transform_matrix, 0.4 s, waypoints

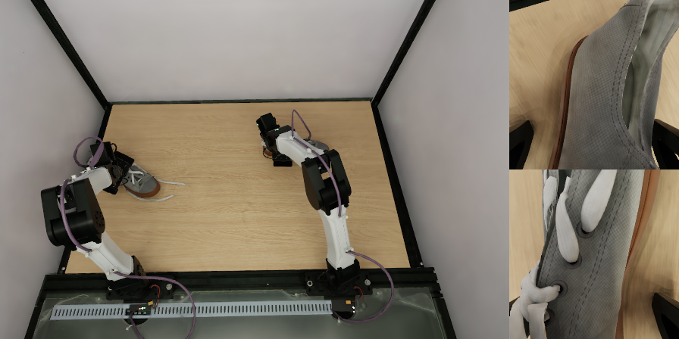R 485 -180 39, 44 -32 -84, -88 4 -48, 92. L 399 448 33, 50 27 -82, 82 -47 34, 92. Camera -141 -50 978, 50 0 -87, -2 -100 -1
right matrix: -0.189 -0.876 0.444 0.485 -0.947 0.042 -0.320 -0.180 0.261 -0.481 -0.837 0.039; gripper: 0.092
left matrix: 0.289 0.816 0.500 0.399 0.842 -0.465 0.273 0.448 0.455 0.342 -0.822 0.033; gripper: 0.092

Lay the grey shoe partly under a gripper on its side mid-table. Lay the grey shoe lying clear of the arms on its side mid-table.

right matrix: -0.205 -0.863 0.462 0.492 -0.943 0.048 -0.329 -0.186 0.261 -0.503 -0.824 0.042; gripper: 0.051
left matrix: 0.296 0.803 0.518 0.405 0.826 -0.488 0.283 0.447 0.480 0.343 -0.807 0.032
